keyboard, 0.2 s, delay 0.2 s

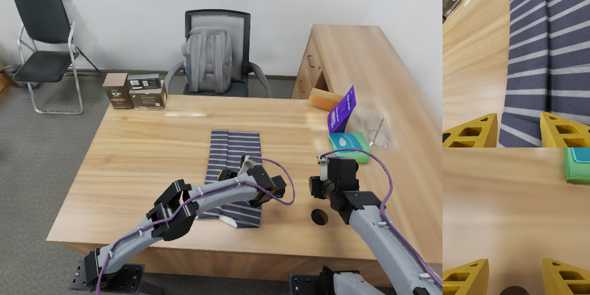R 333 690 352, 17 77 62, 98 -18 -4, 37. L 21 741 401, -44 57 69, 78 63 -2, 29. Camera 818, 0 81 58, 100 0 0

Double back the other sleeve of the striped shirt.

R> a44 f15 w1 k1 e2 L> a24 r11 s6 k10 e2 l1
